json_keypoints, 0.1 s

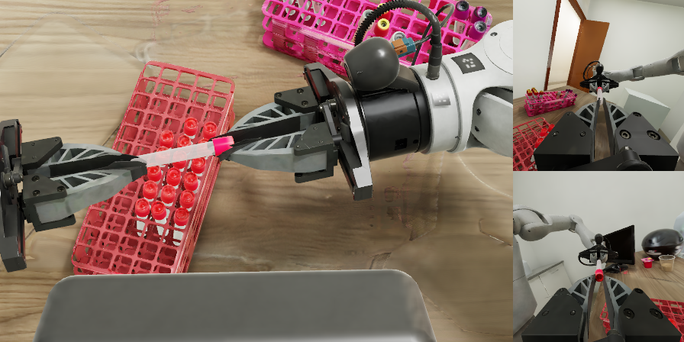R 323 10 240, -22 98 0, 93 21 -29, 13. L 307 83 242, 22 -98 0, -93 -21 30, 9. Camera 6 -4 842, 44 -2 -90, -1 -100 1
{"right": {"points": [349.5, -107.3, 239.4, 307.7, 6.3, 244.4, 338.6, 13.3, 234.7]}, "left": {"points": [281.1, 200.6, 242.4, 293.8, 80.4, 246.7, 321.2, 86.6, 237.9]}}

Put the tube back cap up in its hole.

{"right": {"points": [348.9, -107.0, 240.2, 313.3, 8.0, 243.3, 331.9, 12.2, 237.4]}, "left": {"points": [281.1, 200.5, 242.3, 286.2, 78.7, 249.1, 328.8, 88.3, 235.4]}}
